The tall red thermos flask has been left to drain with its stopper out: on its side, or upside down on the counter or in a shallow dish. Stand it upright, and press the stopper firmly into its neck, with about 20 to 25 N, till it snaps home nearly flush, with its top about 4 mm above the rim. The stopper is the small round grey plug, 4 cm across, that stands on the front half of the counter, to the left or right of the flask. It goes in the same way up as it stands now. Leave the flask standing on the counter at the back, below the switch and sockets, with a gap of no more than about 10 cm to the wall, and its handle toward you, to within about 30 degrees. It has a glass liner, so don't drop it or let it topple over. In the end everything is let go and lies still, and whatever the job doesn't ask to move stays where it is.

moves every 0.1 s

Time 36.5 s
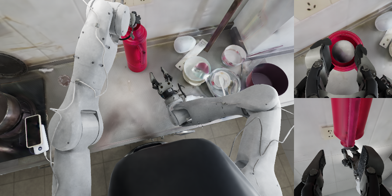C574 R504680340453492588412504453058e597636285 L482636376514571569597503476037e450612260

L500510500
L499508500
L499508500
L499508500
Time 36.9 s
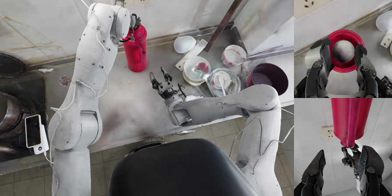C574 R504680340453492588412504453058e597636285 L482639376514571569597503476037e449614261

L500508500
L499506500
L499504499
L500502499
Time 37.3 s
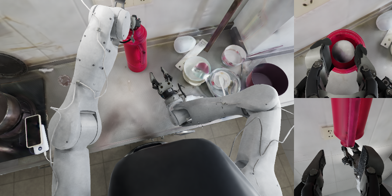C574 R504680340453492588412504453058e597636285 L482640376514571569597503476037e448615261

L500502499
L500503500
L500503500
hold
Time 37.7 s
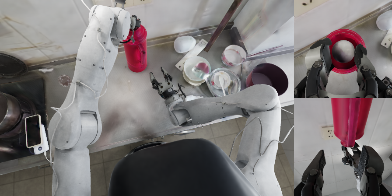C574 R504680340453492588412504453058e597636285 L482641376514571569597503476037e448615261

hold
hold
L500500500500501500514
L500500500500501500510
L500500500500500499509
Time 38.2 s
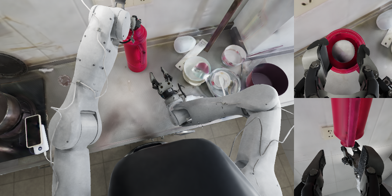C574 R504680340453492588412504453058e597636285 L482641376515571569597504476046e449615261

hold
hold
hold
L501490503
L501482505
